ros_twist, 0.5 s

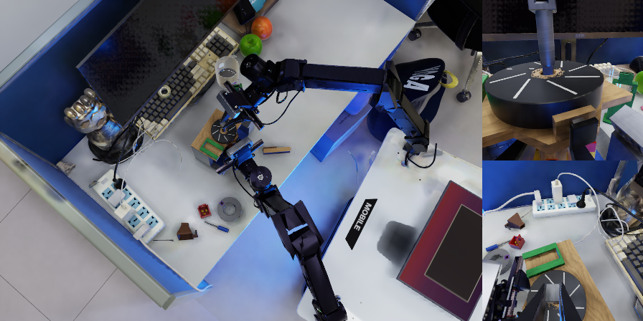R 523 -9 206, 35 78 -51, 91 -41 0, 12. L 521 -1 101, 92 -40 3, -40 -92 -2, 26. Camera 269 337 1332, 14 -23 -96, -86 -50 0

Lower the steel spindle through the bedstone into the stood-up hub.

right_twist: {linear: {x: 0.005, y: 0.003, z: -0.014}, angular: {x: 0.04, y: -0.07, z: 0.02}}
right_gripper: {position: 0.000}
left_twist: {linear: {x: 0.000, y: 0.000, z: 0.000}, angular: {x: 0.00, y: 0.00, z: 0.00}}
left_gripper: {position: 0.012}
